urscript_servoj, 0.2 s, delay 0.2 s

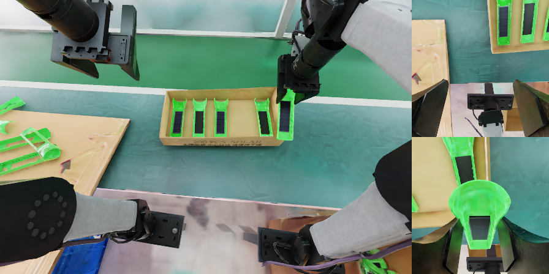R joints 9 106 98 -65 2 7, 377 -151 168, 30 1 -95, 2 -100 -1, 44. L joints 12 86 110 -87 5 9, 277 258 312, 44 1 -90, 3 -100 0, 87. Camera 23 28 549, 46 8 -88, 13 -99 -2
servoj([0.1597, 1.8417, 1.7062, -1.1301, 0.0356, 0.1309]) # right
rq_move(127) # right
servoj([0.2049, 1.5096, 1.9173, -1.5229, 0.0800, 0.1604]) # left
rq_move(0) # left

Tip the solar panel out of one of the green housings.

servoj([0.0198, 1.6603, 1.5541, -0.9804, 0.0189, 0.0146]) # right
rq_move(255) # right
